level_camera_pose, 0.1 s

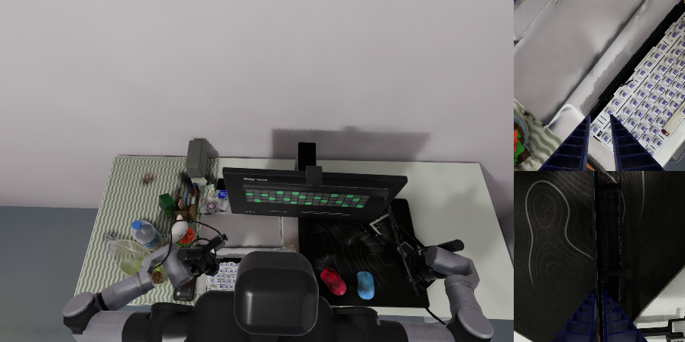R 550 1318 272, -13 98 17, 79 0 61, 10. L -176 1253 307, 36 88 30, 63 1 -78, 27. Camera 1339, -2 88 48, 100 2 0
R637830318487598517579500561010 L456813327536588530563501422027

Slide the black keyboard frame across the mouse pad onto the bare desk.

R646830315490598518588500548000
